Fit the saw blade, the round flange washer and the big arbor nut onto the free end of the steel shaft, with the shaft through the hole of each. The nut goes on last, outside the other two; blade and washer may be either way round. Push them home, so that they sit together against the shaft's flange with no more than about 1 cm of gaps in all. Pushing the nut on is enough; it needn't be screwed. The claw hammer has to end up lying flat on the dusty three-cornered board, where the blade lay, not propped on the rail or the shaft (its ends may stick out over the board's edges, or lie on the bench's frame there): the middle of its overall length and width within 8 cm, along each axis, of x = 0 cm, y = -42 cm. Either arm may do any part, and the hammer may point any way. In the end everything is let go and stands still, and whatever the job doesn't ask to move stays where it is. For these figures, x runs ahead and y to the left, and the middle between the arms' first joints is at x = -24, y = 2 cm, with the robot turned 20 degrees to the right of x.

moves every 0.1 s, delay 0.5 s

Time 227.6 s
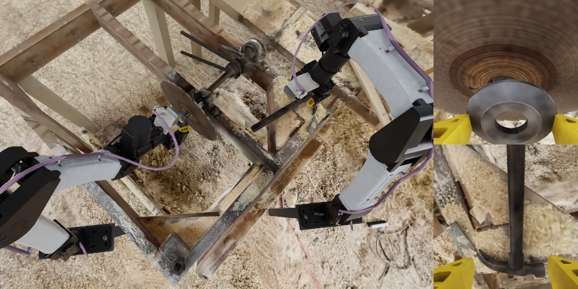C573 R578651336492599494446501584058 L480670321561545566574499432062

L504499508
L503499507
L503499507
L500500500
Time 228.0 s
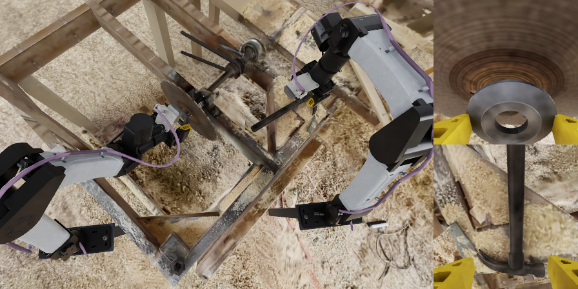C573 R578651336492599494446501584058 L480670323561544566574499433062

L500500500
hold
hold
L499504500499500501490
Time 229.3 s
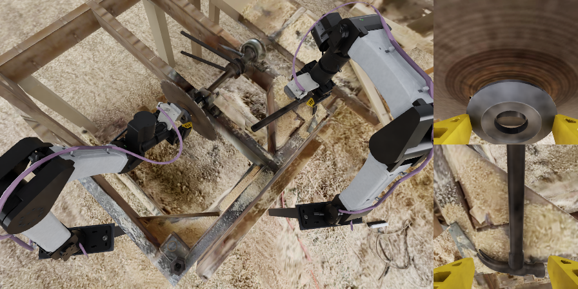C573 R578651336492599494446501584058 L482672325561544566574499433062

L498506499512499492490
L497505498511499492490
L498504498510499493490
L499503499509499493490
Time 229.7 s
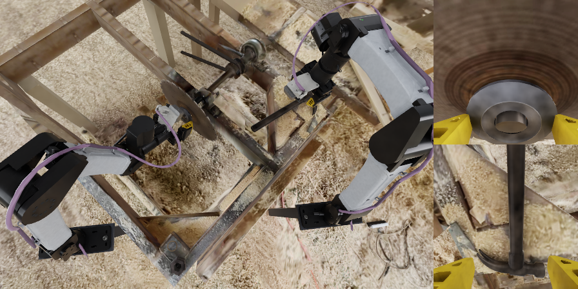C573 R578651336492599494446501584058 L482672326564531570574500432062

L501503502506499496490
L503503504504499497490
L505503506
L506503507
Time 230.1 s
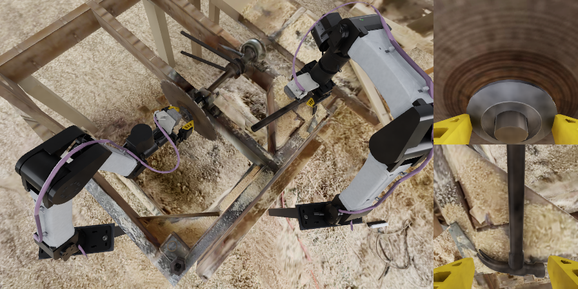C573 R578651336492599494446501584058 L483672327566516573574502432062

L507503507
L508503508
L509502509500499500490
L509503509
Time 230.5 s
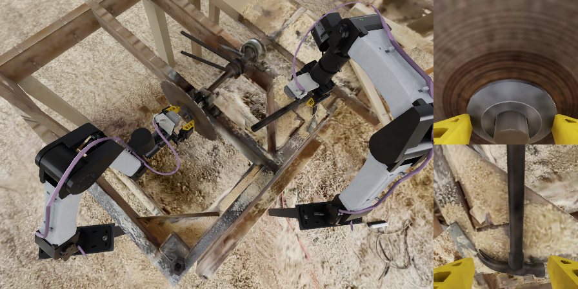C573 R578651336492599494446501584058 L484672328567507574574503432062

L510503509
L510503509
L508503508
L509503511499499501490
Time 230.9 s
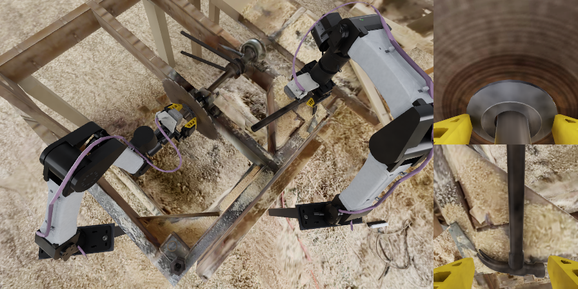C573 R578651336492599494446501584058 L486672331568505574573504432062

L511502513
L512502514
L500500500500500500490
hold
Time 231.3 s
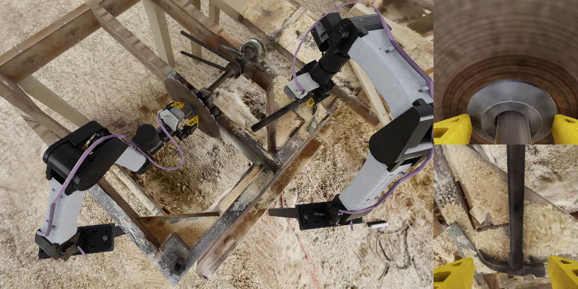C573 R578651336492599494446501584058 L487672332568504573573504432062

hold
hold
hold
hold
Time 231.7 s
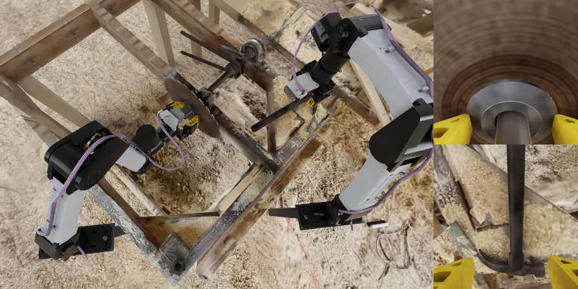C573 R578651336492599494446501584058 L487672332568503573573504432062

L501500499
L500500499499500501490
L499500498498500502518
L498500497498500502518
L490496488493500506520
L482493479489500510507
L476488468484500512500
L476486465482500511500
L480495460476501509500
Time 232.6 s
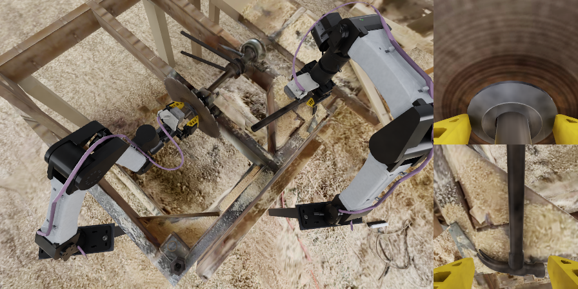C573 R578651336492599494446501584058 L487672332568503573573504432077

L484507456470501508500
L488515451466501506495
L489518447464501505495
L490519444463501504495
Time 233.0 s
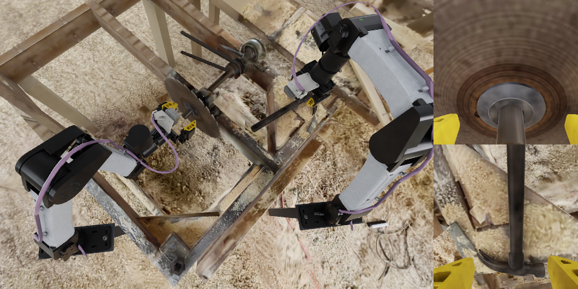C573 R578651336492599494446501584058 L483666326567512573573503432084

L488519443462500504500
L486519443462500504500
L485519441461500505500
L484519440461500505495
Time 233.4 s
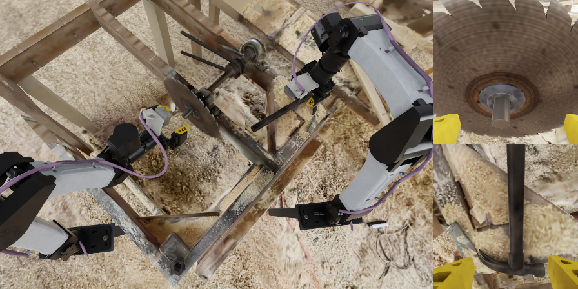C573 R578651336492599494446501584058 L479657315567528568573490432080

L485516440461500505495
L487511442463500504495
L488506443464500503500
L487504442464500503500
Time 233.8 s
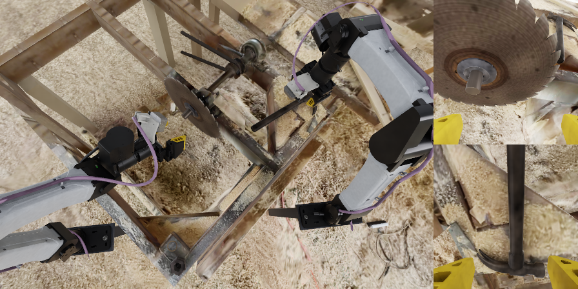C573 R578651336492599494446501584058 L477653303569543558572471437078

L486503441464500504500
L487504441465499505500
L488505441466498506500
L489509441468496509494
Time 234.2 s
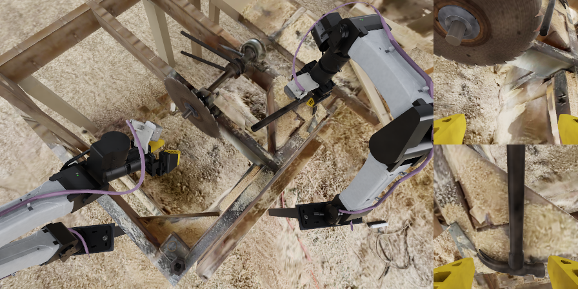C573 R578651336492599494446501584058 L475652289570558542571453448072

L490510442469493511494
L491512444471491514500
L491514447473488516500
L490517451476486519500
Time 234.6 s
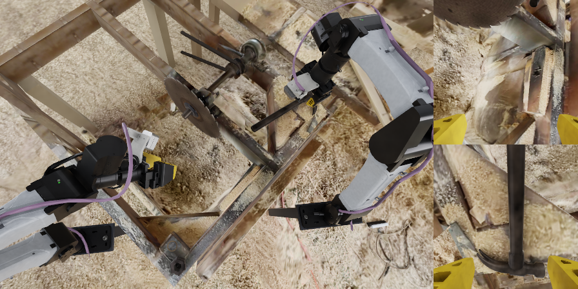C573 R578651336492599494446501584058 L474650277570566527570441460072

L490520453477484522500
L489523455478483524500
L488524457479482526500
L487523458480482526500
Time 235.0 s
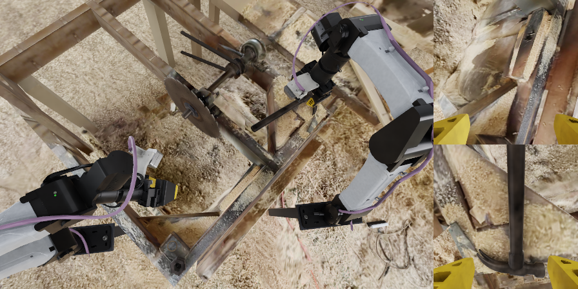C573 R578651336492599494446501584058 L476650261566575509574437477066

L487521458481482526500
L486520458481483526500
L485520458481483526500
L483515471487486521500
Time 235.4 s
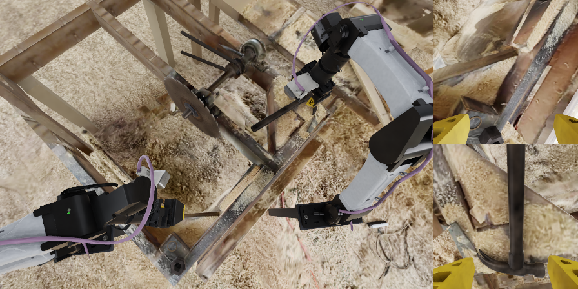C573 R578651336492599494446501584058 L479653244553585495585447498066

L482514471487488520500
L482512472488489519500
L484512470487490519500
L482511477490493517500
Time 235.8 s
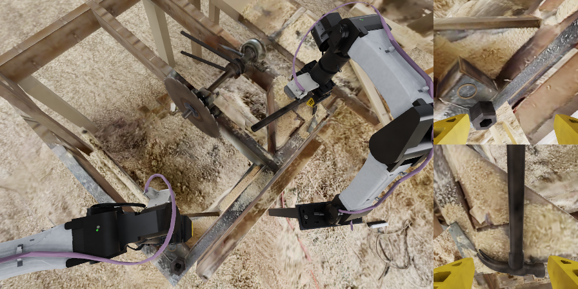C573 R578651336492599494446501584058 L482658231538591485592464517066

L481509481491493516500
L481508482493494515500
L482508481493495515500
L481508482493496515500
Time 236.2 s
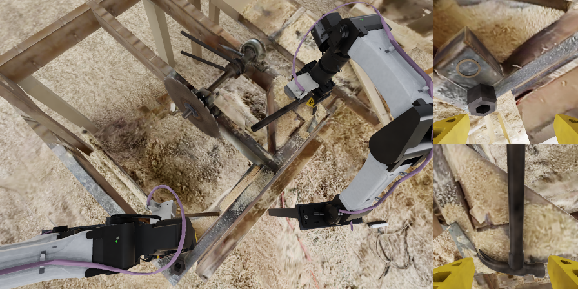C573 R578651336492599494446501584058 L484660223530593478593477528066

L480508485494496515500
L480507486494496515500
L480507485494497514500
L480507486495497514500
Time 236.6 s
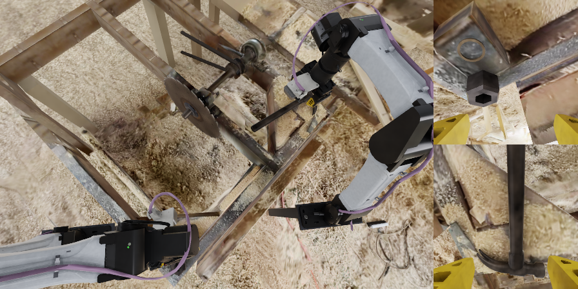C573 R578651336492599494446501584058 L484662219526593473593484534066

L479507489496497513500
L479506492497498512500
L479505494498499512500
L479505495498499511500
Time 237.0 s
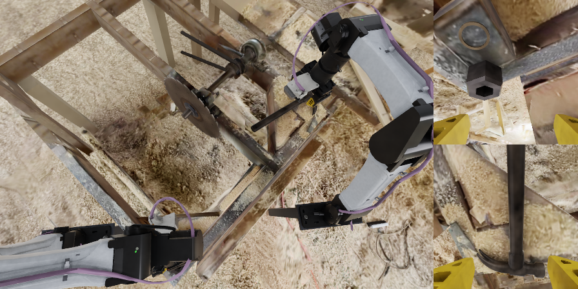C573 R578651336492599494446501584058 L485662216523592469592489537066

L479505495499499511500
L478506495499499511500
L478506495499499511500
L478506495499500511500
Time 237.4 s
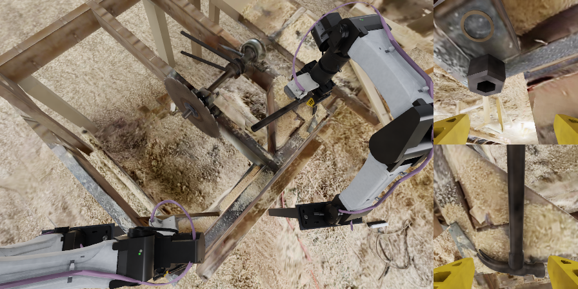C573 R578651336492599494446501584058 L485663214522592467592492539066

L478506495499500511500
L478506495499500511500
L478506495499500511500
L478506495499500511500
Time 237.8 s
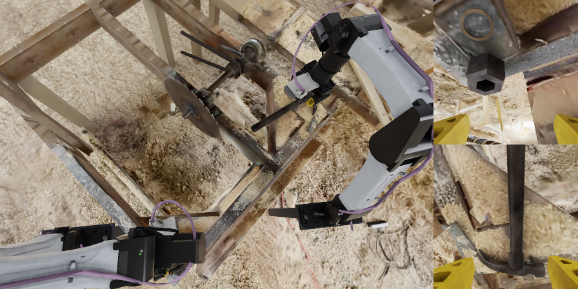C573 R578651336492599494446501584058 L485663214522592467592492539066

L478506495499500511500
L480505496499499510500
L483504498499499508500
L487504499499499506500
L489503499500500505500
L490503499500500505500
L490503500500500505500
L491503500500500504500
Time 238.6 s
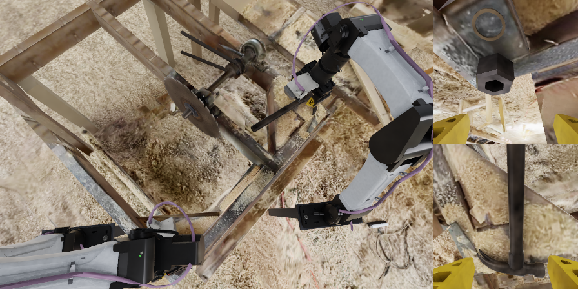C573 R578651336492599494446501584058 L483663213518593467592496539066

L491503500500500504500
L492503500500500504500
L492503500500500504500
L492503500500500504500
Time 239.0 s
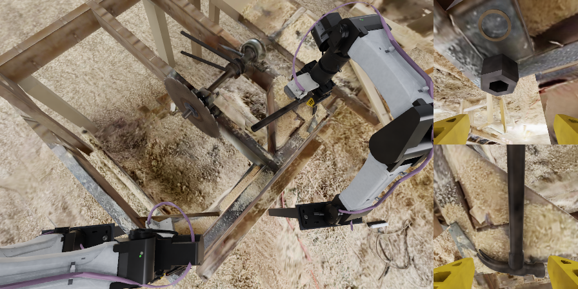C573 R578651336492599494446501584058 L482663213517593466592497539066

L492502500500500504500
L492502500500500504500
L493502500500500503500
L494501500
L495501500
L495501500
L494513495
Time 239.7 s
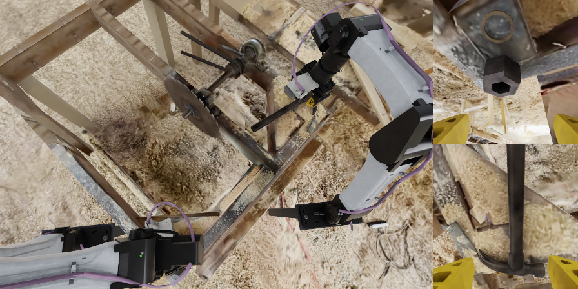C573 R578651336492599494446501584058 L482664213516593466592498539066

L493525491
L492534488500501503500
L493536489
L499529492
L502523493
L502518495501499499490
L500517497501499499490
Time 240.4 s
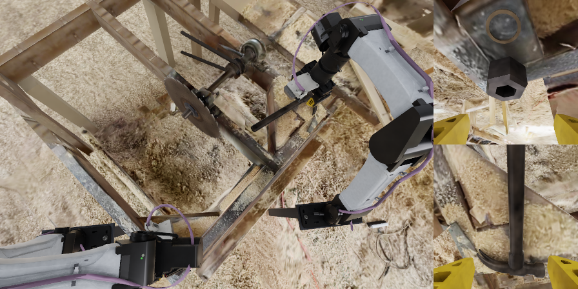C573 R578651336492599494446501584058 L480667211514593466592500538066

L498512499501499500477
L496509501501499501482
L495507501501500502473
L494507502501500502477
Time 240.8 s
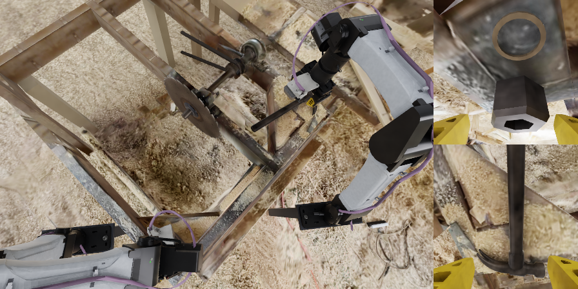C573 R578651336492599494446501584058 L480676207513593465593501537062

L494507501501500502463
L494507501501500502463
L494507501501500502463
L494507502
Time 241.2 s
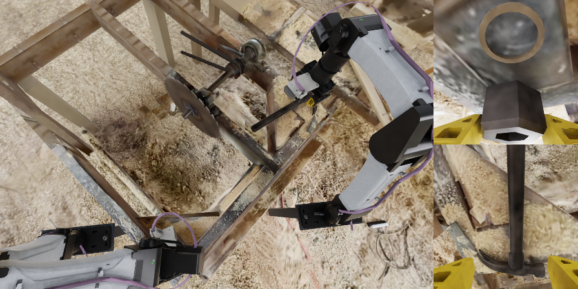C573 R578651336492599494446501584058 L481677207515593465593500538045

L494507501
L493496502
L493485503
L493471506
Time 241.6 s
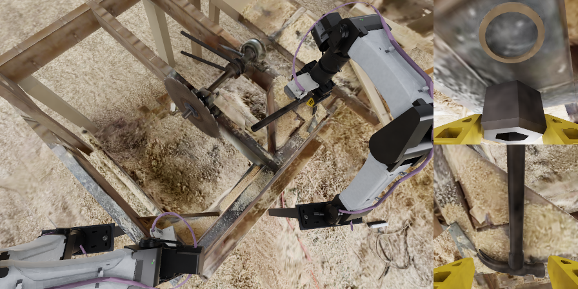C573 R578651336492599494446501584058 L481677207515593465593500538045

L493458509502501500490
L496450516504504495490
L496450525507506492490
L493459536510509490490
L489467542513512490490
L489476535512511491490
L491476536513513489490
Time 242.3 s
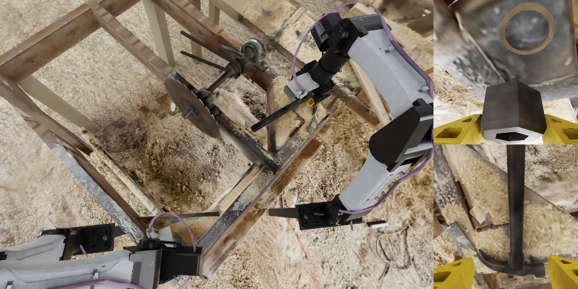C573 R578651336492599494446501584058 L480670207512593466593501537045

L493475538514515487490
L495476535512514488490
L494476538514515487490
L493476539515516487490
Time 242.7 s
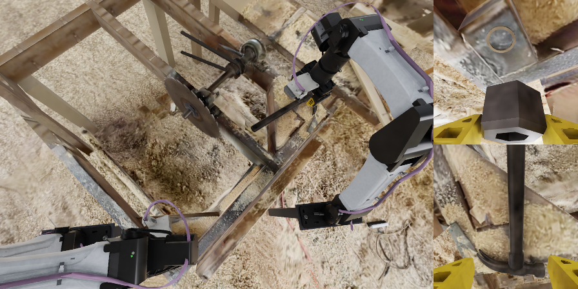C573 R578651336492599494446501584058 L478662216517594472595493532045

L495477535514514488490
L494477538515515488490
L494479540516517488490
L496481535515514489490
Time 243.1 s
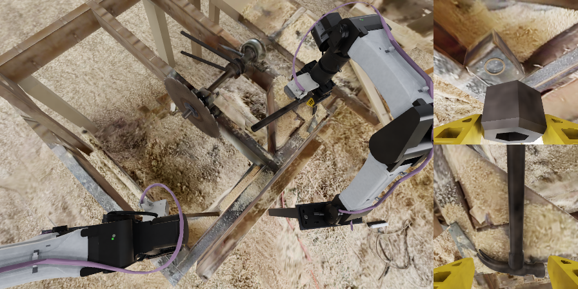C573 R578651336492599494446501584058 L476657228523595479596481519045

L497482538517515490490
L498484540519517490490
L499485536516514491490
L501488540519514492490
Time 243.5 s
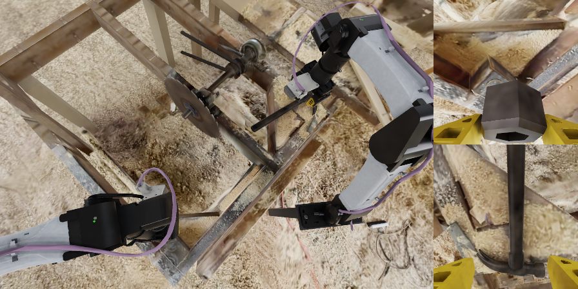C573 R578651336492599494446501584058 L474654239529595486596472506045

L502490543521516492490
L503490538519513493490
L503495543521513495490
L503501545523514497490
